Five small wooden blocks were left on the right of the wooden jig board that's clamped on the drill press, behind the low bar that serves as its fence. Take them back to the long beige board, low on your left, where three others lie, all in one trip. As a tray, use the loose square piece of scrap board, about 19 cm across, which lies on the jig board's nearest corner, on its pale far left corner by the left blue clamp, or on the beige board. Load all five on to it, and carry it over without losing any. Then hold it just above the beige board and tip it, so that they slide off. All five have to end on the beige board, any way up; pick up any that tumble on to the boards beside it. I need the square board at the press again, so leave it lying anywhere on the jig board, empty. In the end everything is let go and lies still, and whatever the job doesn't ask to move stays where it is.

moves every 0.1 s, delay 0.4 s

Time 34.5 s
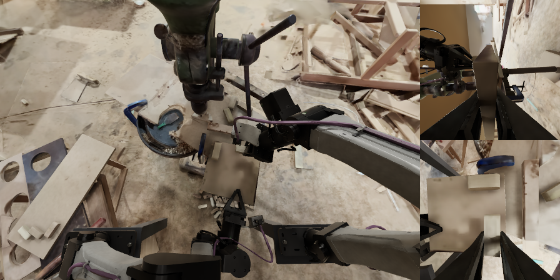C570 R529637289459591501526510596024 L523646259524504597497600497018

R491501511505501501490
R492503511504501501490
R493503508503501501490
R494502508503501501490
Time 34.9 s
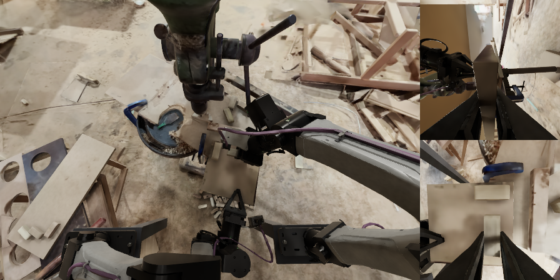C570 R523639288462592502523508597024 L523646259524504597497600497018

R495499508504501502490
R495499508504500502490
R495500508503500501490
R495500508503500501490
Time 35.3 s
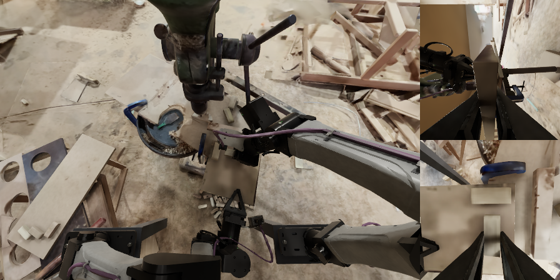C570 R521642288462593502524508597024 L523646259524504597497600497018

R495499508503500501490
R496498508503500501490
R497497507503501501490 L501498500
R497497507 L501498499
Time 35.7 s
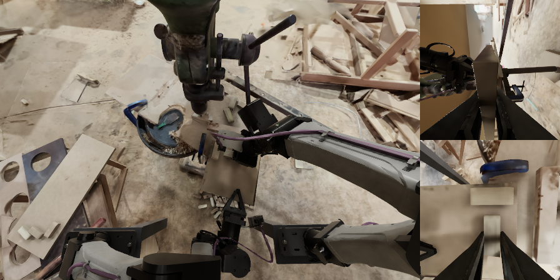C570 R520644288462593502524508597024 L523647259524504597497600497018

R497497507 L501498499
R497497507 L501498499
R498497507 L502498499
R498497507 L502498499
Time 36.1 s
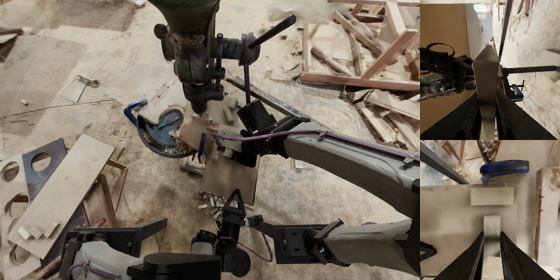C570 R520644288462593502524508597024 L523647259523504597497600497018

R498497506 L502498499
R499497506 L502498499
R499498505 L502499499
R499498504 L502499499
R499498504 L502499499
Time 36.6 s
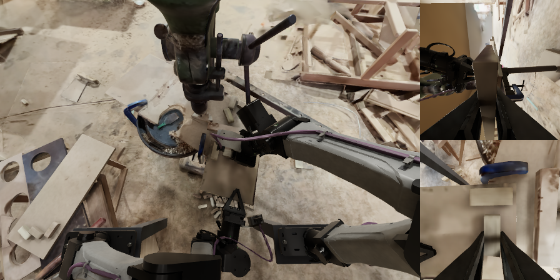C570 R519644288462592503524507597024 L523647259523504597497600497018

R499498503
R499498502
hold
hold
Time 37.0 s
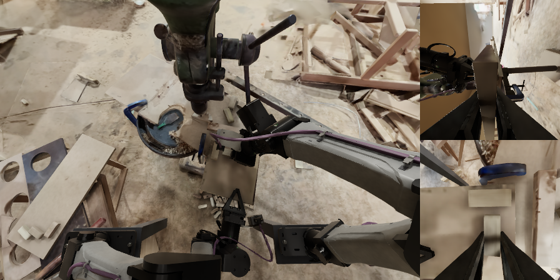C570 R519644289462592504524506597024 L523647259523504597497600497018

R500499498
R500499498
R500499498 L498501501
R500499498 L498501501
